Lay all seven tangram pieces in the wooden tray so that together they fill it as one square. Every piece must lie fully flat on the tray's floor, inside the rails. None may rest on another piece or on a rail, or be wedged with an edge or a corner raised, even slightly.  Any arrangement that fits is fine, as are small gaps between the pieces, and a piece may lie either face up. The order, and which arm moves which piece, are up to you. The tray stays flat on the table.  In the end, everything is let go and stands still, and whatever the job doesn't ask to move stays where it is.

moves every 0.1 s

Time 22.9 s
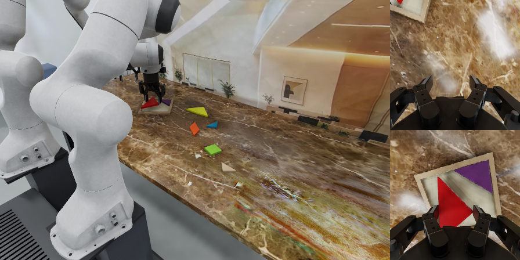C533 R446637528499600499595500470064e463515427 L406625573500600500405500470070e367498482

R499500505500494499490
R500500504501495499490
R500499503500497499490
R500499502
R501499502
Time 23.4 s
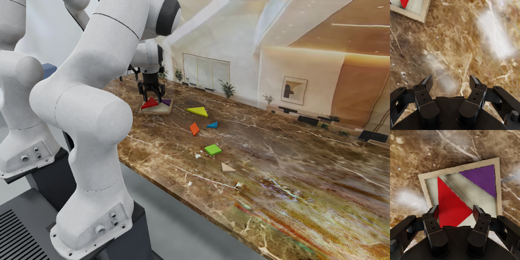C533 R445638529500600499597500476064e463516428 L406625573500600500405500470070e367498482

R501499501
hold
R501498501
R501498500
hold
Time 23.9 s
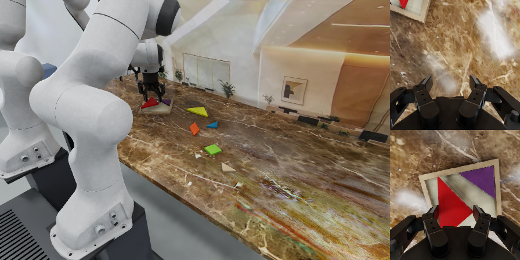C533 R445637530500600499597500476064e463516428 L406625573500600500405500470070e367498482

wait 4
R500501499
R500502498
R500504498
R500504499
R500506500
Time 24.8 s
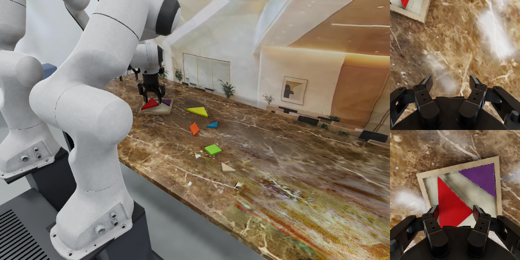C533 R445639529501600499597499476064e463516428 L406625573500600500405500470070e367498482

R500507501
R496506503501495501490
R494503505501491500490
R493500504500491500490
R493500504499491500490
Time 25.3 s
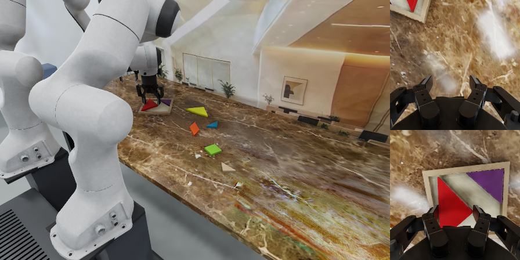C533 R443640530501600500599499487064e463517429 L406625573500600500405500470070e367498482

R494500504499491501490
R496501503500494501490
R497501502500496500490
R496500501500496500490
R496500501
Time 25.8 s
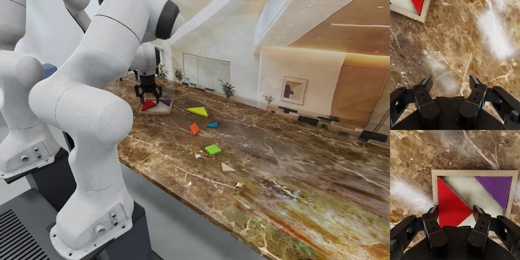C533 R441640531501600500600499497064e463518430 L406625573500600500405500470070e367498482

hold
hold
hold
hold
hold
hold
